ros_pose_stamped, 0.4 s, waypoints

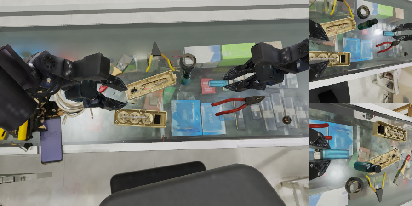R 365 -251 91, 5 57 -82, 99 -10 -1, 21. L 343 78 178, -11 -57 -81, -98 17 1, 37. Camera 155 13 867, 22 -3 -97, -14 -99 0
right_pose: {position: {x: 0.3646, y: -0.2507, z: 0.0914}, orientation: {x: -0.709, y: -0.637, z: -0.222, w: 0.205}}
right_gripper: {position: 0.0206}
left_pose: {position: {x: 0.3432, y: 0.0783, z: 0.1776}, orientation: {x: 0.614, y: -0.728, z: 0.192, w: 0.238}}
left_gripper: {position: 0.0370}

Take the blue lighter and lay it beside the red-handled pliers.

right_pose: {position: {x: 0.3756, y: -0.2983, z: 0.0761}, orientation: {x: -0.708, y: -0.641, z: -0.220, w: 0.200}}
right_gripper: {position: 0.0046}
left_pose: {position: {x: 0.3431, y: 0.0791, z: 0.1772}, orientation: {x: 0.615, y: -0.727, z: 0.191, w: 0.237}}
left_gripper: {position: 0.0378}
